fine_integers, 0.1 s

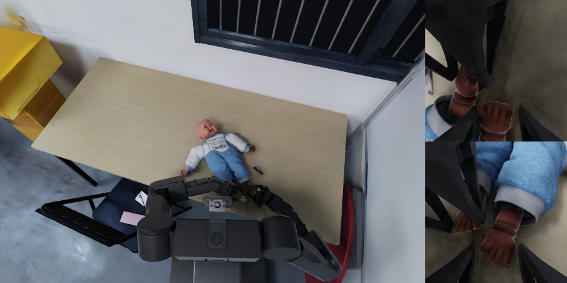R 310 -174 32, 59 63 -51, 77 -63 11, 45. L 304 -118 32, 22 -51 -83, -70 51 -50, 43. Camera -131 -4 1321, 50 3 -87, 2 -100 -2
31011,-17350,3197,-22026,-11275,-13231,4487,30402,-11777,3244,12538,-27164,9053,4331

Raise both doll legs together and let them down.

30811,-17266,2944,-22084,-11288,-13120,4535,30000,-12090,3230,12385,-27159,9015,4358
